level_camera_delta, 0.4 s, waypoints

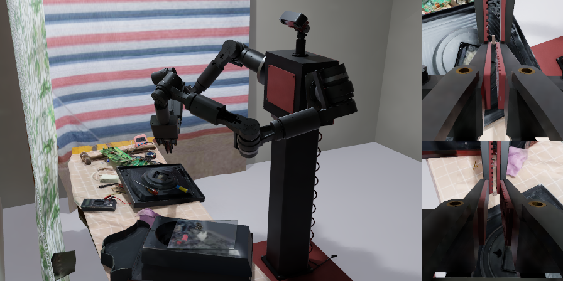R -167 649 1735, 1 64 -77, -100 1 0, 10. L -168 660 1707, 0 76 65, 100 0 -1, 4. Camera 867, 0 34 94, 100 0 0

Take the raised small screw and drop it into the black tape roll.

R500501498500500500501 L500501499500500500496
